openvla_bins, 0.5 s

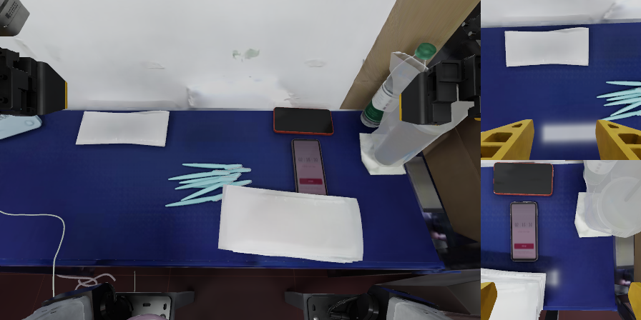R 278 -65 321, -2 6 100, 100 3 1, 94. L -271 -85 321, 3 -3 100, 100 2 -3, 43. Camera 539, 0 -46 -89

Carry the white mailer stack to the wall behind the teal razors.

129 158 140 114 112 115 255 154 138 157 137 161 159 0
